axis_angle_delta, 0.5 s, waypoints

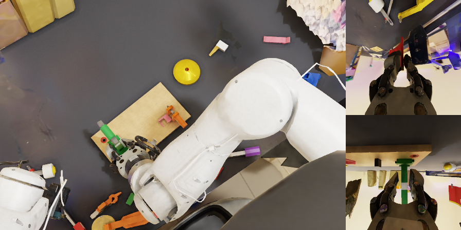R 433 59 51, 71 8 -70, -11 99 0, 29. L 466 321 176, 38 32 -87, -64 77 0, 6. Camera 208 46 1001, 22 -15 -96, -56 -83 0

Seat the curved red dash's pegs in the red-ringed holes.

right position: -2.4 -0.3 2.3; rotation: -0.24 0.92 -0.32 0.1; gripper: 2.9
left position: 0.0 0.0 0.0; rotation: 0.22 0.01 0.98 0.4; gripper: 0.0
